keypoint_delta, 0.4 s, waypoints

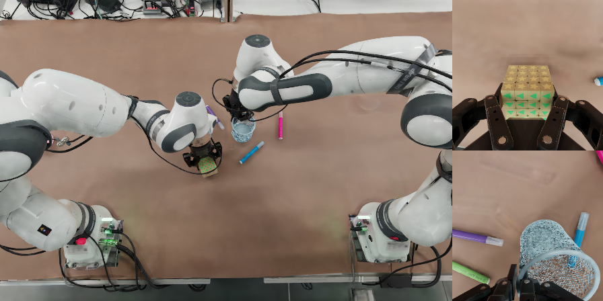R 26 916 464, -16 97 -20, 78 0 -63, 6. L -80 977 304, 9 96 -25, 93 1 36, 60. Camera 1038, -1 94 35, 100 1 0

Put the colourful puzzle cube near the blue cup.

R500500500505500496496500504 L505522506524500511478500493
